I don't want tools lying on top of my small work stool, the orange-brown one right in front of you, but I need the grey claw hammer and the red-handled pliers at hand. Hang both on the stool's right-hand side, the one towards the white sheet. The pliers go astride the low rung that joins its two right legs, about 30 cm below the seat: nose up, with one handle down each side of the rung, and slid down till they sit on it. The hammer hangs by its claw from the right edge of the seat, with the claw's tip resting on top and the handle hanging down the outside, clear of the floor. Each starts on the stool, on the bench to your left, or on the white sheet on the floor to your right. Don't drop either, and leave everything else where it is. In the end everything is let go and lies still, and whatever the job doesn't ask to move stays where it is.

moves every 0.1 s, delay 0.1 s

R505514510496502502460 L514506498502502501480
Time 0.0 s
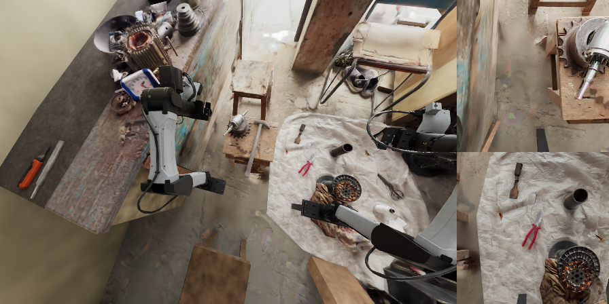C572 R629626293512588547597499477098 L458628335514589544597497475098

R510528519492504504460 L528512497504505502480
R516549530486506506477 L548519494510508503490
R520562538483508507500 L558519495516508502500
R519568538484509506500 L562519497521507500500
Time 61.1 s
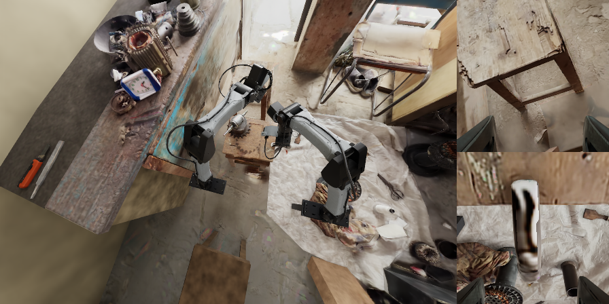C572 R555681320515599497522499598060 L522651378521569569583525450055

done
